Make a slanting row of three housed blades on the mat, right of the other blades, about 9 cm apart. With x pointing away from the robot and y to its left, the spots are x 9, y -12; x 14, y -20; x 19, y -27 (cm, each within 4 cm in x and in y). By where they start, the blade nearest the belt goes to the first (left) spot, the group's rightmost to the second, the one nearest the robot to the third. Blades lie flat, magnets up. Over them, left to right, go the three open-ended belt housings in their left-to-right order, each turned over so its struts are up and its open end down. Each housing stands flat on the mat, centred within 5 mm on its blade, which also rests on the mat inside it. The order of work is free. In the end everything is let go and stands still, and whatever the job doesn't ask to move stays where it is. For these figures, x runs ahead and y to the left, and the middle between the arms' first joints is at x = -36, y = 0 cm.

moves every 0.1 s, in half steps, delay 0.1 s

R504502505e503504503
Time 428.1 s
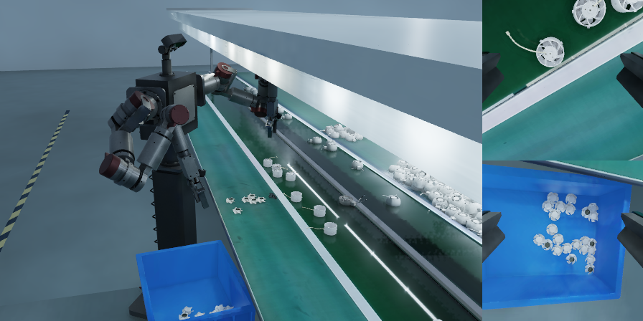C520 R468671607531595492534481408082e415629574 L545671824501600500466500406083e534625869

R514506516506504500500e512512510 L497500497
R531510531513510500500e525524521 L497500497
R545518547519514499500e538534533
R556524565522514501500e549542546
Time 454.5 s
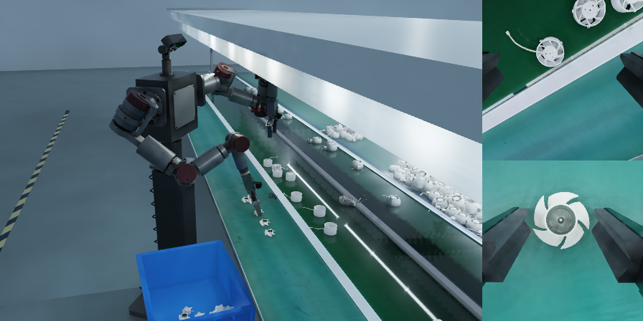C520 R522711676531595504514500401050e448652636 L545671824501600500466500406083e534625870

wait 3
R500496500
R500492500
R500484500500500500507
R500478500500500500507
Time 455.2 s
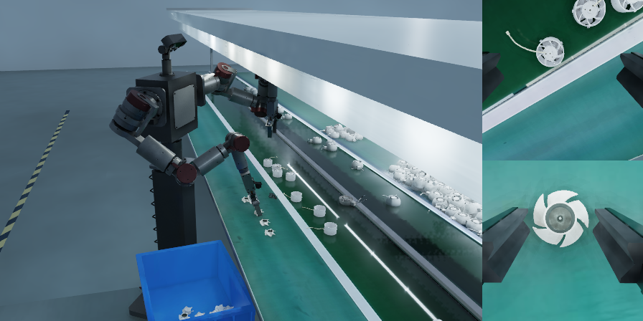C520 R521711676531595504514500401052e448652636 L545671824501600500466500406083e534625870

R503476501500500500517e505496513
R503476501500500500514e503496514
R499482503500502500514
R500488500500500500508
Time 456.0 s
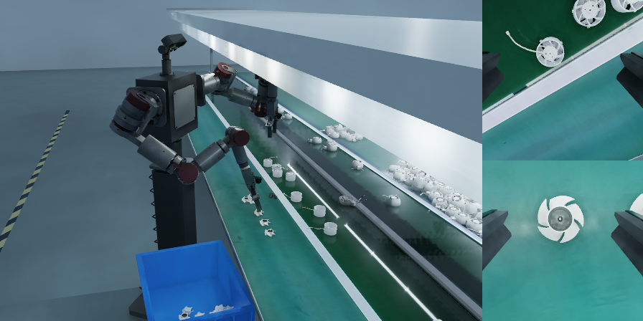C520 R521705676531595504514500401075e450651638 L545671824501600500466500406083e534625870

R505500502e498500501
R517504511502500495500e497502503
R533506520504500488500e493506505
R546510526505498485500e492508507
R557514533504496482500e491508512
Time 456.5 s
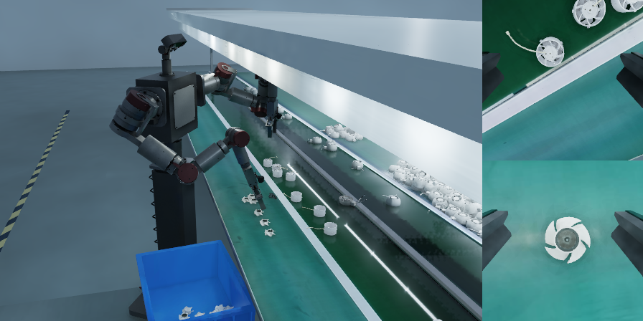C520 R528706680538592507514502401075e449651639 L545671824501600500466500406083e534625870

R566512540505496479500e490508514
R570510545506496476500e488510515
R571508549507496472500e485512516
R570504551506494470500e484512514
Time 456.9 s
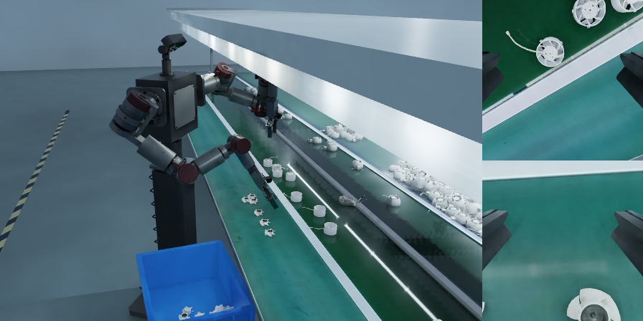C520 R542707688552585511517503402075e447653641 L545671824501600500466500406083e534625870

R565502551507492472500e485512516
R562496552506492470500e483510519
R552492554506492470500e483510517
R543490554505492473500e485510516
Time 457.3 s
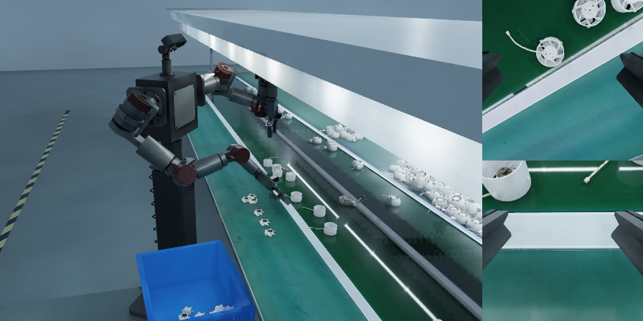C520 R558706700571568519524503403075e443656645 L545671824501600500466500406083e534625870

R536486551506492475500e487508516
R526484548504490477500e486508514
R518486543503492480500e487508511
R511488536504494482500e490506508
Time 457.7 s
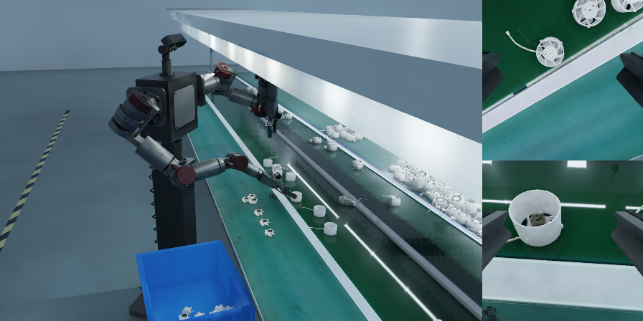C520 R564703709580555525530501404075e441657648 L545671824501600500466500406083e534625870

R507490525502494487500e491504505
R503496514500496494500e496502506
R500500506e499500503
hold
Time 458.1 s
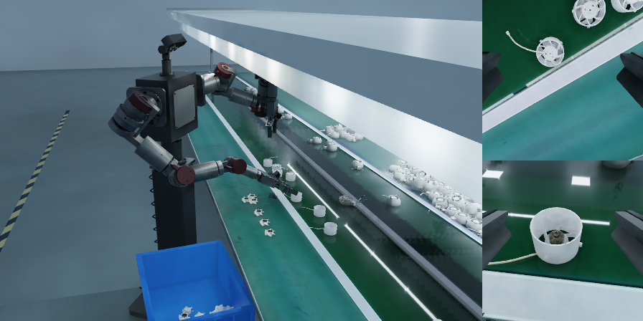C520 R565701713583548529533499406075e440658649 L545671824501600500466500406083e534625870

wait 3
R503500501
R506502504
R510506509 Le500474523
R515508512503500501500 Le500466530
